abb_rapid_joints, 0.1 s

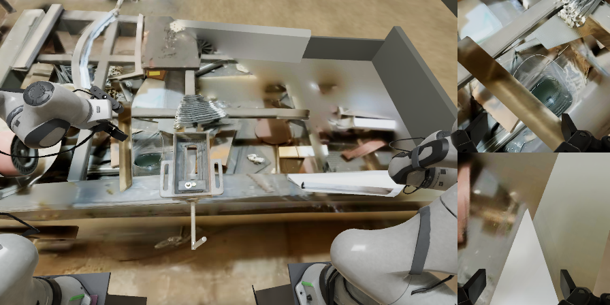R joints -39 29 -12 -130 -29 176 51, 390 -850 281, 10 -32 -94, -95 -33 1, 88. L joints 56 28 -54 -139 57 171 -7, 554 305 361, 35 -21 -91, -64 -77 -6, 88. Camera -16 -14 1152, 51 -11 -85, -6 -99 9
T_ROB_R: MoveAbsJ [-38.5,29.3,-12.1,-130.3,-29.0,176.3,50.7], vmax, fine, tool0;
T_ROB_R: g_MoveTo 88.4;
T_ROB_L: MoveAbsJ [56.0,28.5,-54.3,-138.5,57.4,171.1,-7.2], vmax, fine, tool0;
T_ROB_L: g_MoveTo 88.4;

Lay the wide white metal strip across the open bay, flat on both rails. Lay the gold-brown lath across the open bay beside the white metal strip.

T_ROB_R: MoveAbsJ [-38.8,29.5,-12.1,-130.7,-29.2,177.8,50.5], vmax, fine, tool0;
T_ROB_L: MoveAbsJ [63.9,39.9,-62.3,-135.1,54.2,162.3,14.6], vmax, fine, tool0;
T_ROB_L: g_MoveTo 87.5;
